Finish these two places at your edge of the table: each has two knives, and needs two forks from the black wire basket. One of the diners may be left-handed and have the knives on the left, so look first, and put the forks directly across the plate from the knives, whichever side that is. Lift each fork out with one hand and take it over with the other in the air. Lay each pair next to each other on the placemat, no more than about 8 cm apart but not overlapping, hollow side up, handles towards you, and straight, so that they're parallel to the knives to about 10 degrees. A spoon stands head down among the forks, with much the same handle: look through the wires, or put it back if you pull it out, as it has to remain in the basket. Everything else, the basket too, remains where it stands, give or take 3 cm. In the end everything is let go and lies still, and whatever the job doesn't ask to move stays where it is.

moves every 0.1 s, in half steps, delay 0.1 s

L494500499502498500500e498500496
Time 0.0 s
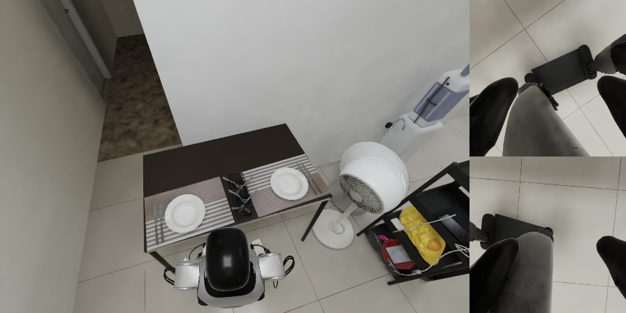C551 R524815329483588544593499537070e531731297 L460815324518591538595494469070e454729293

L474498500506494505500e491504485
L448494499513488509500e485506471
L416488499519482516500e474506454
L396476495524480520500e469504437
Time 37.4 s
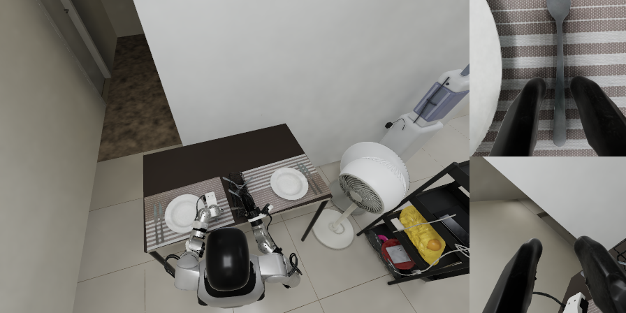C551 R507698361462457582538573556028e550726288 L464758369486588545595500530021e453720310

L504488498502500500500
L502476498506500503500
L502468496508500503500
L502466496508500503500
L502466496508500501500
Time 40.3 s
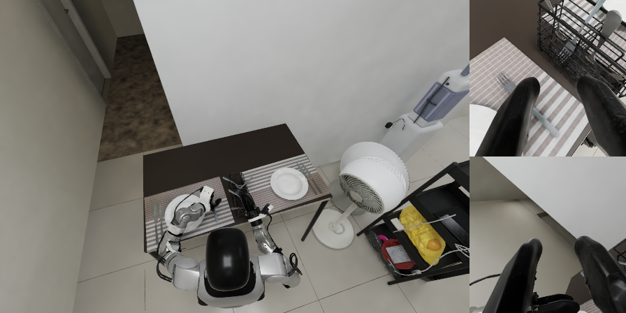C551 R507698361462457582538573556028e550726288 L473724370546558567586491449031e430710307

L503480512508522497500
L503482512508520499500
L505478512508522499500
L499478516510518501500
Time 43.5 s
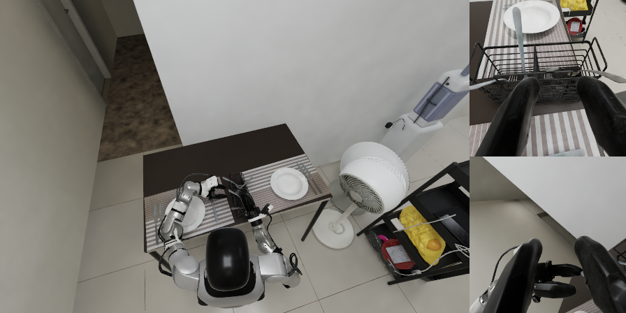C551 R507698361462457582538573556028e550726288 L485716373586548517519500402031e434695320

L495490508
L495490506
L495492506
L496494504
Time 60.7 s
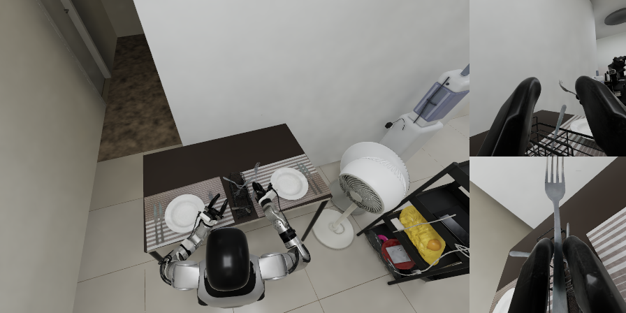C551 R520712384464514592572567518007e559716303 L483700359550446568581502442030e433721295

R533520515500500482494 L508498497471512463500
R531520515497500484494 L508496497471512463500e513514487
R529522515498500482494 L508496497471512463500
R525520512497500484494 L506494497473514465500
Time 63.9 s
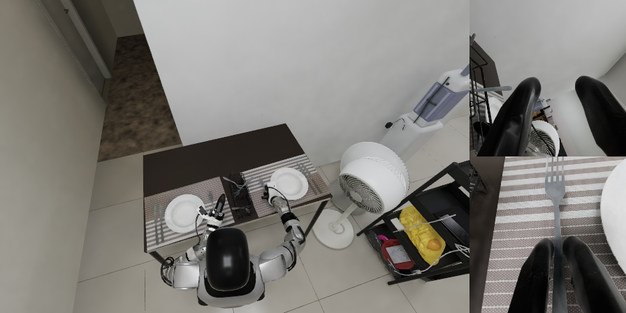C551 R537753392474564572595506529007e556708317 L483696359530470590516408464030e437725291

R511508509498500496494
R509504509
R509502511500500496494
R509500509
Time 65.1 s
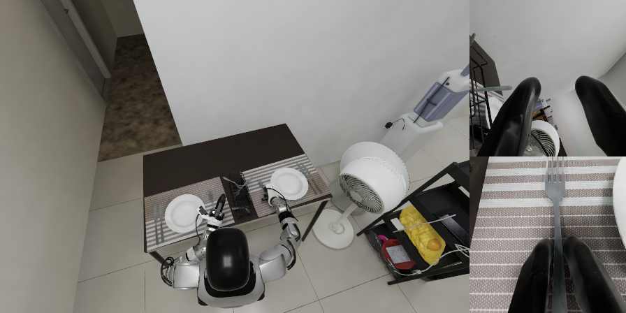C551 R537759392475569568595502533007e552709320 L483697359530470590516408464030e437725291

R507500507
R508498505500502498516
R508498503498502498516
R508498503498504498512
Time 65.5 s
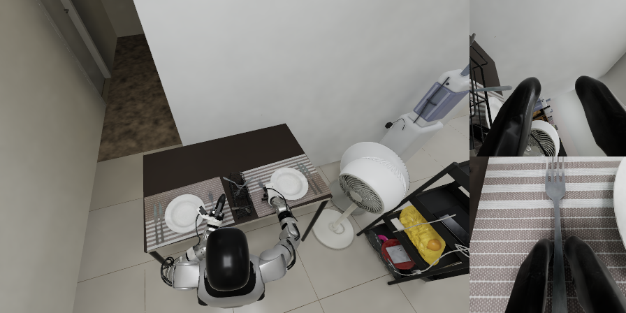C551 R537759393475568569594501533010e551709320 L483697359530470590516408464030e437725291

R507494507
R505494507
R506494505
R504496504
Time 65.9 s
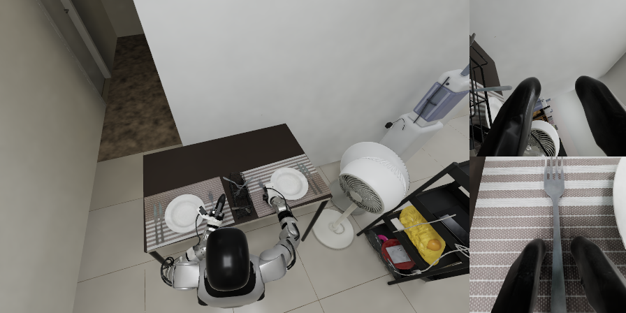C551 R538760393476569568595501532021e551709321 L483697359530470590516408464030e437725291

R502492504
R502490504
R500492502
R500492502
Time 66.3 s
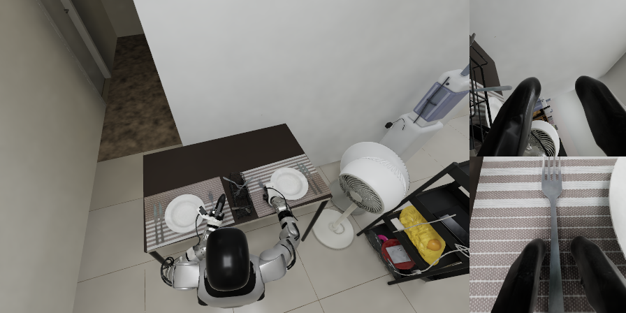C551 R538759393477570568595500532021e551708321 L483697359530470590516408464030e437725291

R500492502
R500494502
R500496502
R500486500504500502500
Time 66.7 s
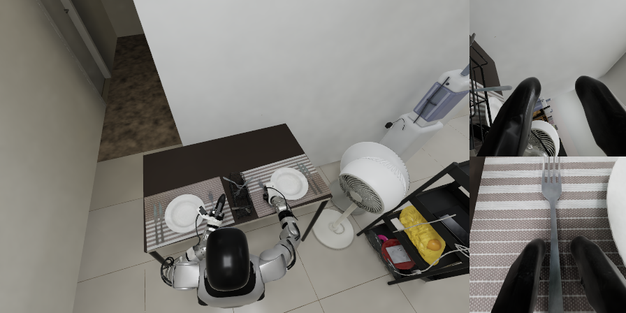C551 R538759393477569568595500532021e552708320 L483697359530470590516408464030e437725291

R502474498508500503500
R501466494510500505500 L502500500
R499468492508500505500 L502500500
R495466493508498505500
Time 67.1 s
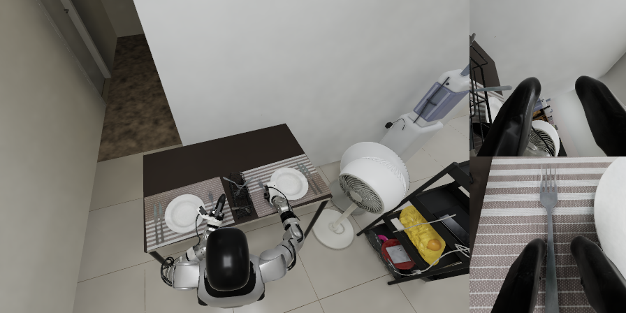C551 R539755393477567571595500531021e554707319 L483697359530470590516408464030e437725291

R497466494508498505500
R499468494508500505500
R499472494508500505500
R497470494507500507500
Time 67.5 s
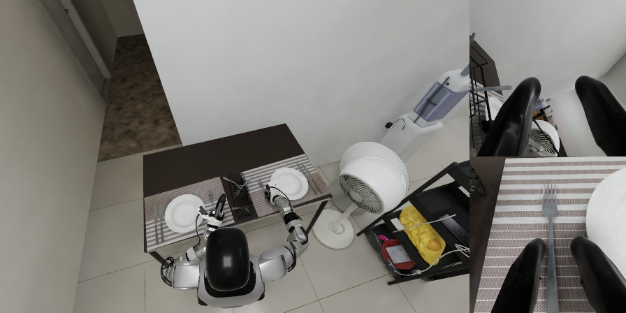C551 R539748392475562574595500532021e558706316 L483697359530470590516408464030e437725291

R499468494507500507500
R499466494507500509500
R499466494507500511500
R499466494507498511500
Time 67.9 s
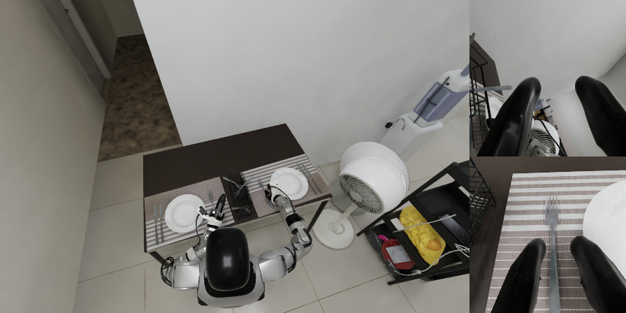C551 R539743391472558577595503532021e561705313 L483697359530470590516408464030e437725291

R499464494509498511500
R499464494509500511500
R499466494509500511500
R494468495505498514500
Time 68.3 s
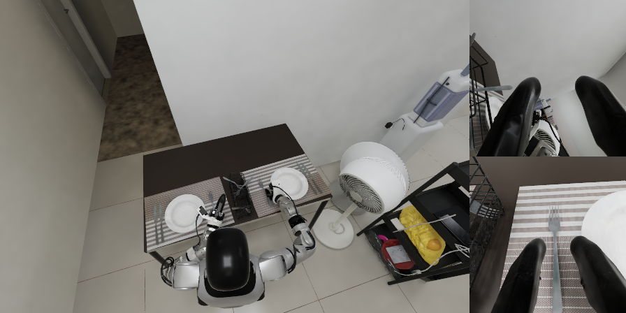C551 R539737390469553579594506533021e563703311 L483697359530470590516408464030e437725291

R490466497500498518500
R484468495498496522500
R484470495496496522500
R482466496498496520500
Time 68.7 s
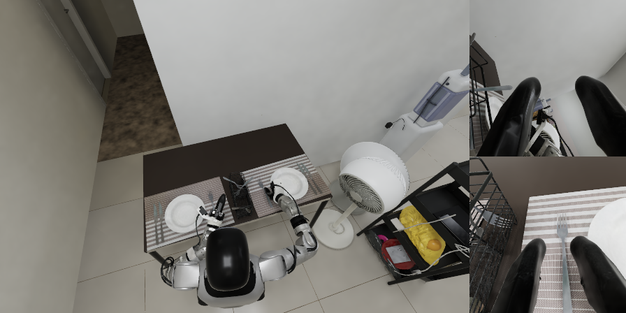C551 R537732389462549578593516534021e565702310 L483697359530470590516408464030e437725291

R482470496498496520500
R478468496500496520500
R478466496500496520500
R478468496498496520500
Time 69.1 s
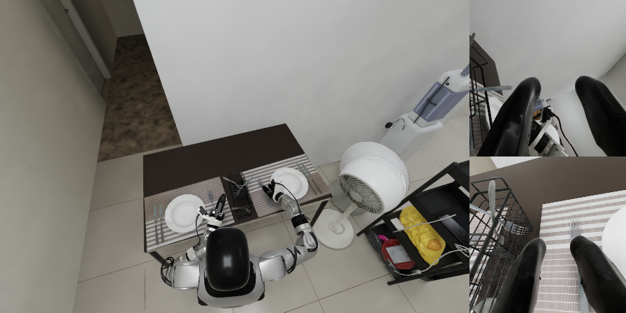C551 R533728389455546577589526536021e565701310 L483697359530470590516408464030e437725291

R480472496498496518500
R480472498498496518500
R478474498500496518500
R480476500498498518500
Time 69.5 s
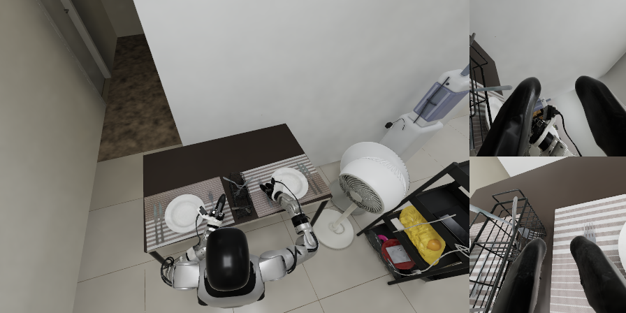C551 R530724388449542575586536538021e565701311 L483697359530470590516408464030e437725291

R480480498499498516500
R482482498499498514500
R490486499501498510500
R490488501501498510500
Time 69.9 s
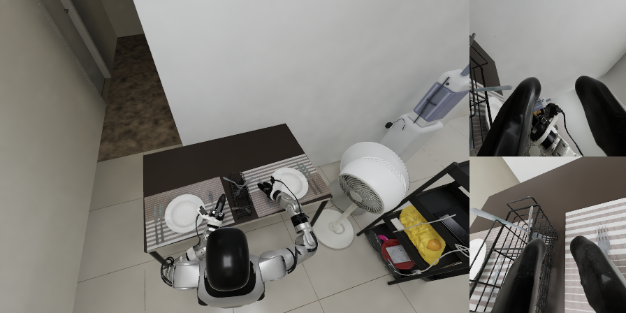C551 R527721388445539574582543538021e564701311 L483697359530470590516408464030e437725291

R488488501501498512500
R488488503499498514500
R490488503499498512500
R490490503499498512500
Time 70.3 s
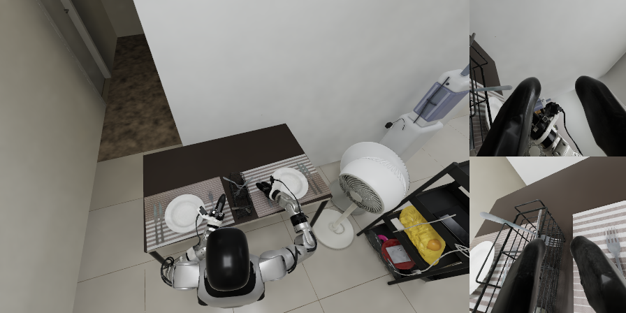C551 R525720388442536573579547539021e564702312 L483697359530470590516408464030e437725291

R492490501499500510500
R492490501499500510500
R494490501501500510500
R492490503501498510500
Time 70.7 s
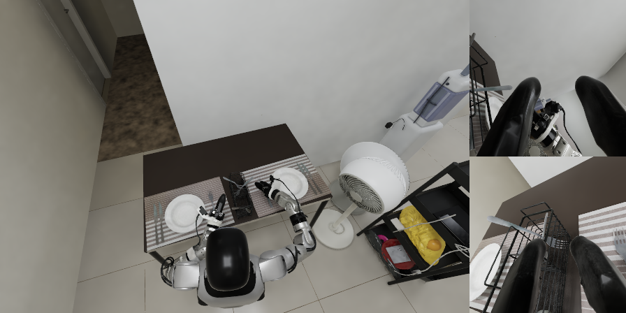C551 R523719388440534572576551540021e563702312 L483697359530470590516408464030e437725291

R496492504501500508500
R496494504499500508500
R496494504499500510500
R494494503499498512500
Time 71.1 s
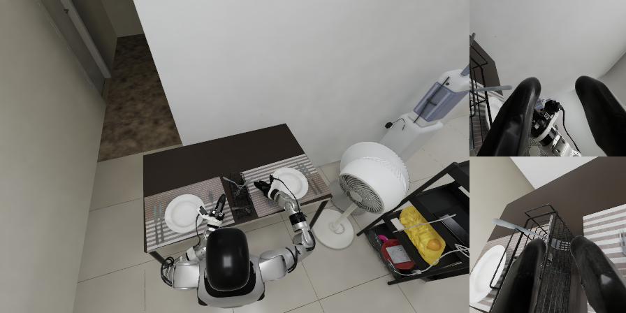C551 R522718388438532572574554540021e563703313 L483697359530470590516408464030e437725291

R496496502499498508500e492514503
R496496504499498508500e490514503
R498496504501500508500
R502500504499500508500
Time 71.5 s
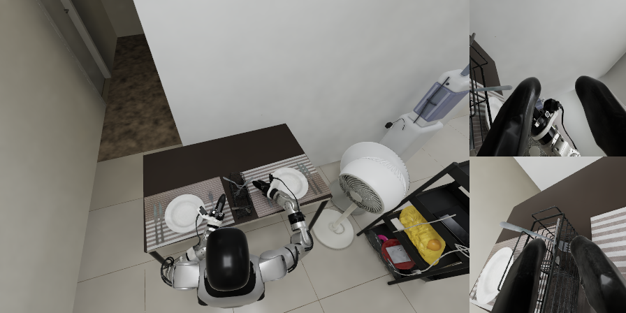C551 R520718389435529570570558541021e561705314 L484697359530470590516408464030e437725291

R498498504499500508500
R498500504499500508500
R496498502
R498496502
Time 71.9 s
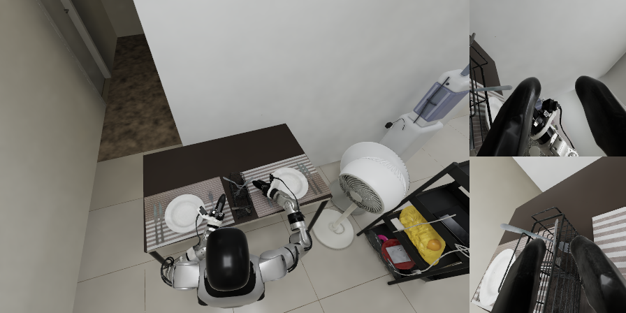C551 R520718389434527570568561540021e560705314 L484697359530470590516408464030e437725291

R500496502
R500496502
hold
hold
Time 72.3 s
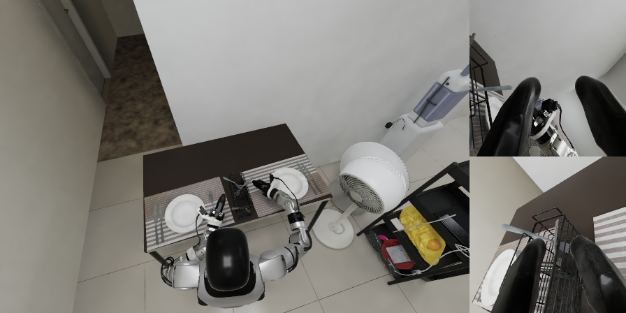C551 R520718389434526570567562541021e560705314 L484697359530470590516408464030e437725291

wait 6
R498502502
R495502506
R489504513502498500500
R482508519
R478516522502498498500
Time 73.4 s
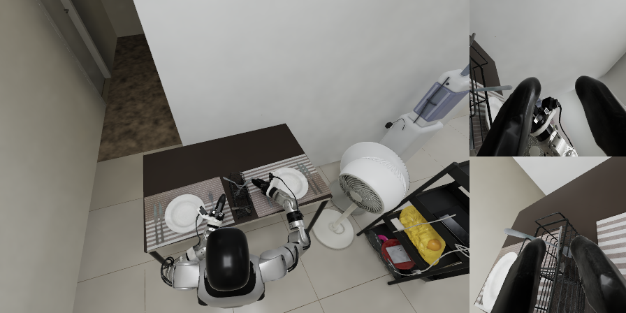C551 R518717391433524570566562542021e559706316 L484697359530470590516408464030e437725291

R480518522
R480518522502498498500
R487514515
R491514507
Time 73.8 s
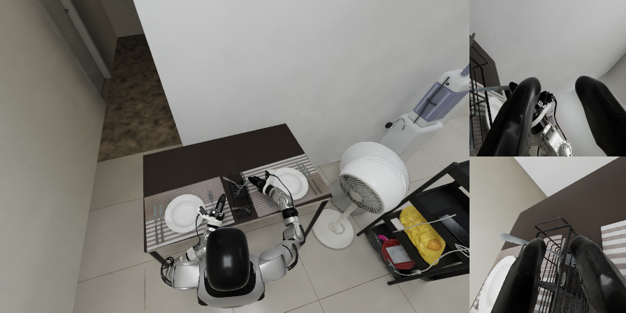C551 R515718395432522570566561544021e555706319 L484697359530470590516408464030e437725291

R494510503
R494506501500498498479
R496504500500498498479
R496504498498498498490
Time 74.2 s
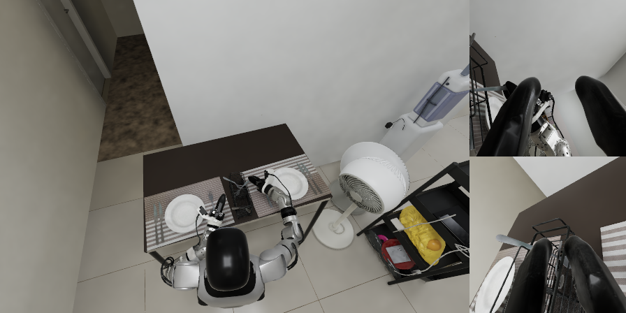C551 R514719396432523570566561544010e554706320 L484697359530470590516408464030e437725291

R496506498
R496506498
R498506498
R498504498
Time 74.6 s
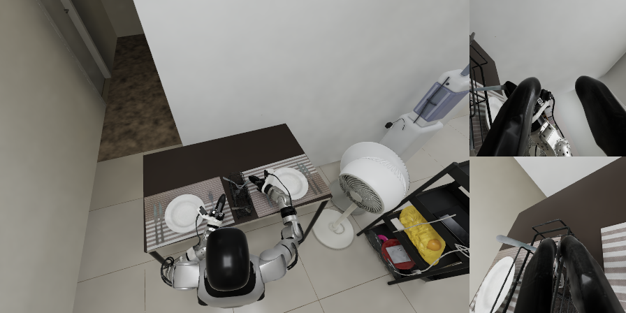C551 R514719396432522570566561544002e554706321 L484697359530470590516408464030e437725291

R500502498
R506490499
R510478499
R518456500
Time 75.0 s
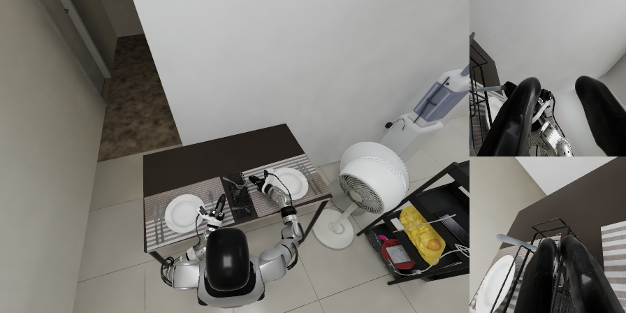C551 R514719396432524569566561544002e554705321 L484697359530470590516408464030e437725291

R526432504
R532412505504500504499
R534402505504500504499
R536406503
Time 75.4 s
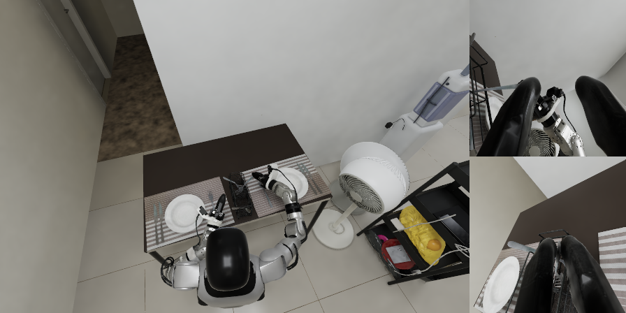C551 R518709396432525569567560544002e556699322 L484697359530470590516408464030e437725291

R538406503
R534422503
R530430503
R520458502
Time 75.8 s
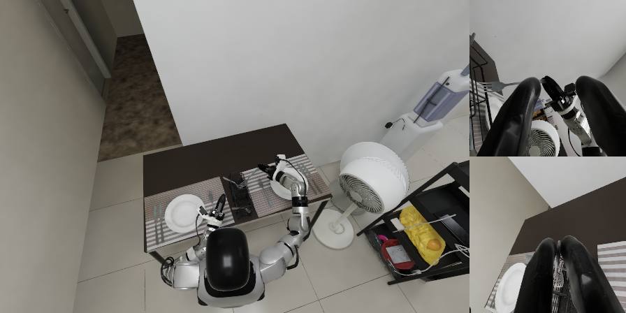C551 R524693397432524569566560545002e558690324 L484697359530470590516408464030e437725291

R516476501
R508492501
R506492503
R502492502
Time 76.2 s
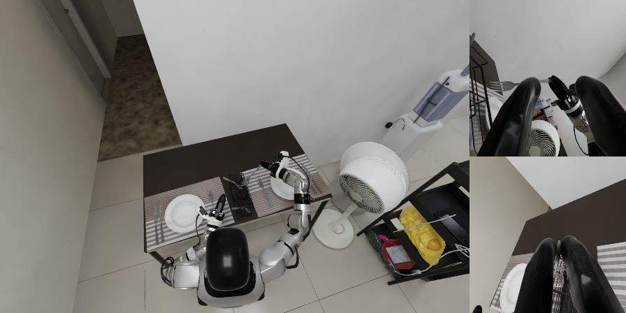C551 R526689397432525569566561544002e557686325 L484697359530470590516408464030e437725291

R504492502
R502492502
R502492502
R502494502
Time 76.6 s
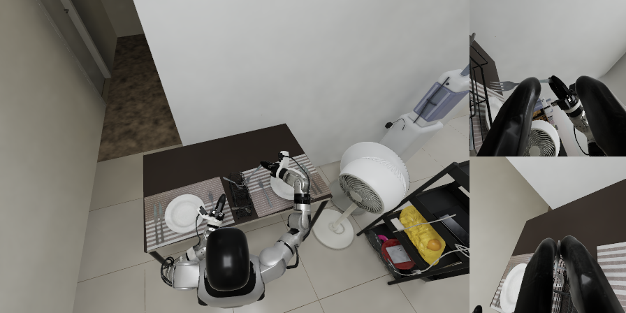C551 R527689397432525569566561543002e557686325 L484697359530470590516408464030e437725291

R502494500
R502496500
hold
hold
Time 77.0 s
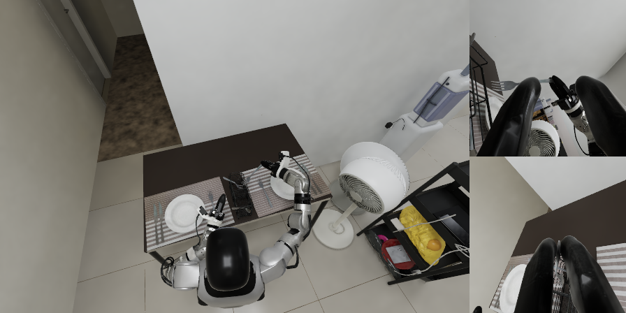C551 R527689398432524569566561544002e557686324 L484697359530470590516408464030e437725291

hold
R496498496502498500499
R495496493504498500499
R487492485508498503499
R484488480512500503499
R476482476516498503499
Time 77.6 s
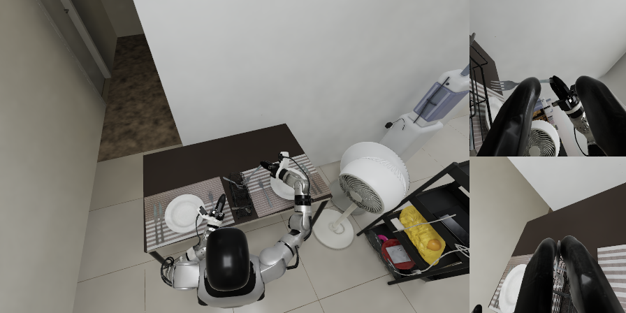C551 R526689396432523570566560546002e558688323 L484697359530470590516408464030e437725291

R476476474516498503499
R478478474516498503499
R478476474516498503499
R482482478514498503499e499532494
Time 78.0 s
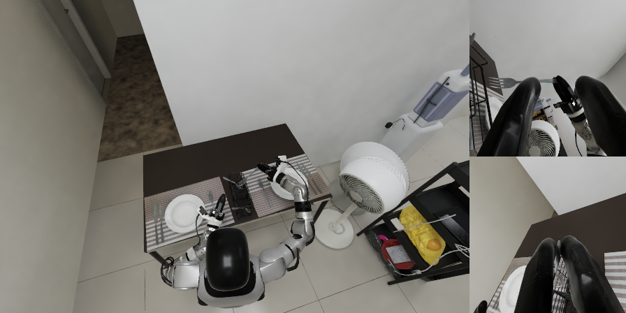C551 R523687392431517570565557550002e561692320 L484697359530470590516408464030e437725291

R482480480516498503499e494534495
R482490480514500501499
R484490480516502499499
R478490478516500501499
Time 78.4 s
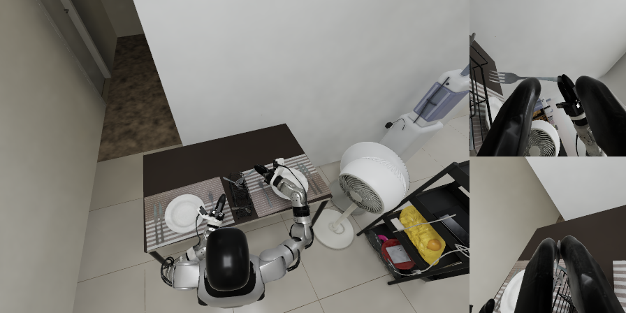C551 R518684388429509570563553557002e561698318 L484697359530470590516408464030e437725291

R478488478516500501499
R480490480516500501499
R478490482516500501499e486532497
R477494484516502499499e484534497
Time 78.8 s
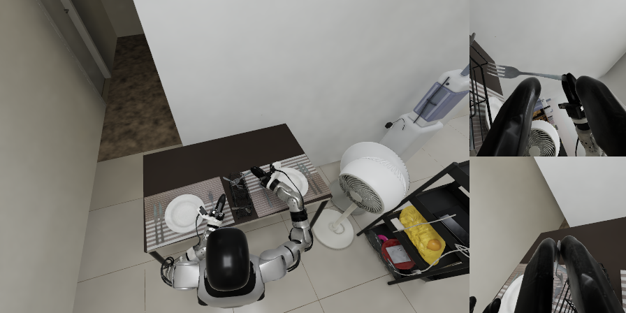C551 R514682384428501570562548563002e560702316 L484697359530470590516408464030e437725291

R477496484516502499499
R479500484516502497499
R479500484516502499499
R477500484516502499499
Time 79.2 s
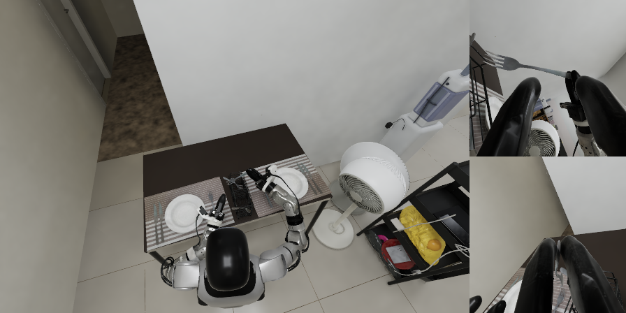C551 R509680381428493569561542567002e558707316 L484697359530470590516408464030e437725291

R473502486516502499499
R471504485516502499499
R471506485516500499499
R473506486514500499499
